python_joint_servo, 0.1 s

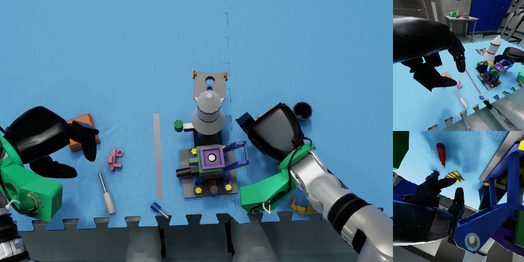R joints -38 -40 63 25 -41 8 -26, 364 -109 52, 36 5 -93, 63 72 28, 16, tips -2 71 133, -2 95 131, -43 38 56. L joints -38 48 2 39 4 -48 -60, 296 198 187, -18 -32 -93, -61 78 -15, 25, tips 10 -71 132, 9 -99 133, -37 -38 67. Camera 79 29 1040, 29 -2 -96, -7 -100 0
right.servo_j([-0.670, -0.707, 1.103, 0.429, -0.720, 0.139, -0.462])
right.gripper.move(0.016)
right.move_thumb(-0.002, 0.071, 0.133)
right.move_index(-0.002, 0.095, 0.131)
right.move_middle(-0.043, 0.038, 0.056)
left.servo_j([-0.656, 0.833, 0.038, 0.675, 0.071, -0.842, -1.053])
left.gripper.move(0.025)
left.move_thumb(0.010, -0.071, 0.132)
left.move_index(0.009, -0.099, 0.133)
left.move_middle(-0.037, -0.038, 0.067)

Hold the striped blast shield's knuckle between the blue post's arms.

right.servo_j([-0.749, -0.740, 1.169, 0.413, -0.820, 0.142, -0.368])
right.gripper.move(0.024)
right.move_index(-0.002, 0.094, 0.130)
left.gripper.move(0.031)
